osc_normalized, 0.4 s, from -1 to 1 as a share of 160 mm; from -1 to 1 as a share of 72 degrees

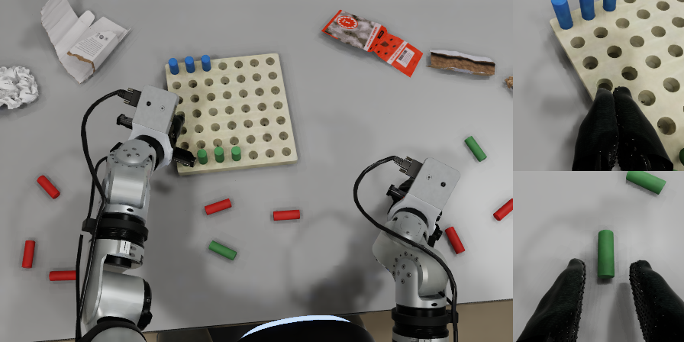R 283 -248 27, 62 -46 -63, -59 -81 0, 30. L 432 105 38, 70 -36 -62, -45 -89 1, 0. Camera 7 31 963, 34 -4 -94, -11 -99 0

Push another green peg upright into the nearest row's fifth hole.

[0.010, -0.007, -0.087, 0.000, 0.000, 0.000, 0.33, 0.005, 0.002, -0.079, 0.000, 0.000, 0.000, 1.00]
